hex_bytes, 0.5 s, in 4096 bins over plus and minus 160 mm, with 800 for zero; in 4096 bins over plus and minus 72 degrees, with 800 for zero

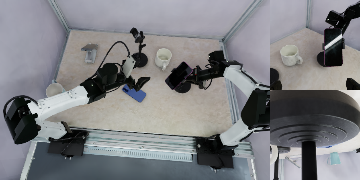R 294 772 369, -73 68 8, -17 -7 -98, 16. L 39 613 332, 85 25 46, 50 -15 -85, 91. Camera 883, 1 93 37, 100 -1 0

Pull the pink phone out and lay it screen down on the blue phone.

9BF7FF9C67C081B7EFFFF59DA98AC6876662854000
